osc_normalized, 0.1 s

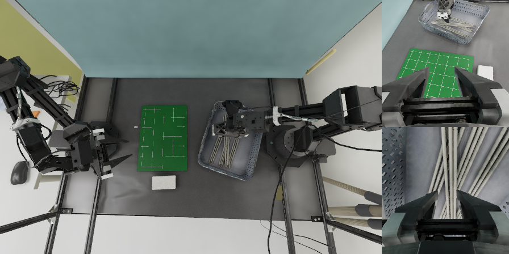R 41 -170 49, 0 0 -100, -1 -100 0, 31. L -67 213 261, 31 -80 -51, -95 -29 -13, 40. Camera -141 -5 809, 27 1 -96, 2 -100 0

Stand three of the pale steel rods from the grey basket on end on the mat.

[-0.002, 0.000, -0.006, 0.000, 0.000, 0.000, 0.03, 0.006, 0.004, 0.009, -0.022, 0.007, -0.004, -0.21]
